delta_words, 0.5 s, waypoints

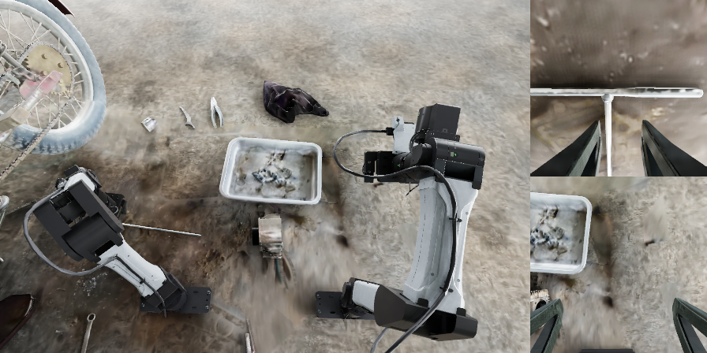R 287 557 349, 1 87 49, 100 1 -3, 98. L -495 853 344, -2 100 2, 12 -2 99, 37. Camera 884, -1 86 51, 100 1 0

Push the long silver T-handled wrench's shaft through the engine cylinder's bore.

R right 0 L right 8 down 23 near 9 tipnear 2 cw 2 tipright 1 close 1
